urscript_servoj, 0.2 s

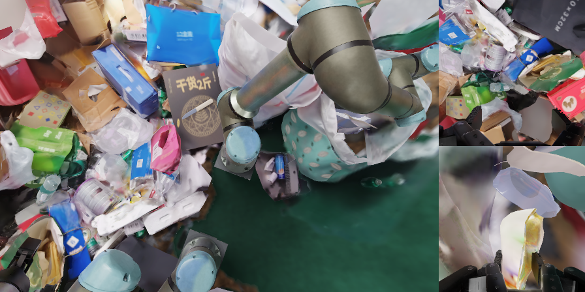R joints -59 -64 101 -133 -81 -78, -442 -682 366, 1 -17 -98, 94 35 -6, 38. L joints 73 -125 113 -103 -81 -14, 378 279 716, 45 3 -89, -1 100 3, 87. Camera 12 -14 1308, 8 -21 -98, -94 -35 0
servoj([-1.0347, -1.1132, 1.7700, -2.3290, -1.4197, -1.3698]) # right
rq_move(143) # right
servoj([1.2679, -2.1904, 1.9682, -1.8064, -1.4163, -0.2528]) # left
rq_move(1) # left

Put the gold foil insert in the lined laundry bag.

servoj([-1.0344, -1.0152, 1.8082, -2.4635, -1.4208, -1.3705]) # right
rq_move(254) # right
